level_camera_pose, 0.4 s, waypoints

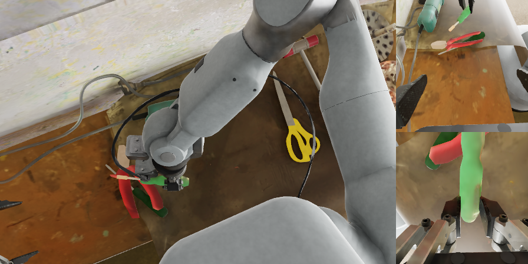R -47 1211 148, 4 99 -12, 0 12 99, 23. L -335 1102 42, 72 63 30, 39 0 -92, 100. Camera 1292, 0 98 21, 100 0 0
R488803287504599488500512599023 L416775261572563530539500408100

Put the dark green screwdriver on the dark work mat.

R494805282505599486544510589000
